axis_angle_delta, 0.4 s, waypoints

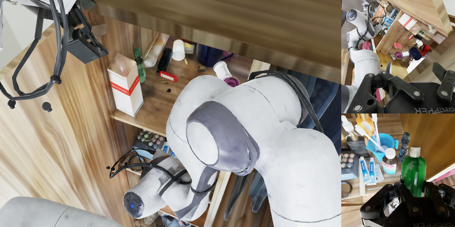R 353 54 -213, 62 -30 -73, -36 -93 8, 36. L 282 220 468, 45 -18 -88, 82 47 32, 88. Camera -105 6 835, 56 13 -82, 22 -98 0

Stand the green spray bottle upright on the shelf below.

right position: 2.1 -2.2 -5.3; rotation: -0.47 -0.82 -0.32 9.2; gripper: 0.0
left position: 0.0 0.0 0.0; gripper: 8.8
